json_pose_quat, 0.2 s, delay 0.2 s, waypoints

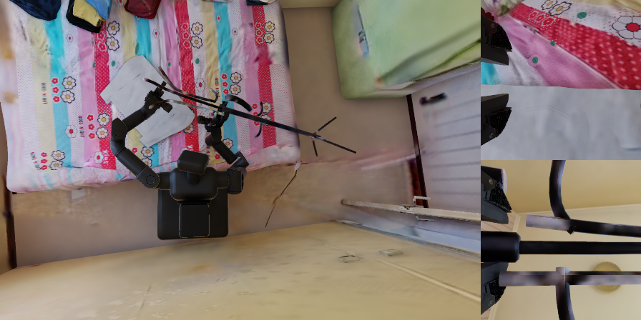R 448 -202 400, 33 -32 89, -94 -7 33, 45. L 652 218 131, 65 -12 -75, -53 63 -57, 37. Camera -25 8 2223, 8 -15 -98, -2 -99 15
{"right": {"position": [0.448, -0.202, 0.400], "rotation": [0.683, 0.235, 0.004, 0.692], "gripper": 0.045}, "left": {"position": [0.652, 0.218, 0.131], "rotation": [0.291, -0.380, 0.854, -0.203], "gripper": 0.037}}

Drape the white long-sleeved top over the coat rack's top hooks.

{"right": {"position": [0.447, -0.202, 0.402], "rotation": [0.683, 0.232, 0.003, 0.693], "gripper": 0.000}, "left": {"position": [0.610, 0.263, 0.130], "rotation": [0.277, -0.374, 0.872, -0.150], "gripper": 0.060}}
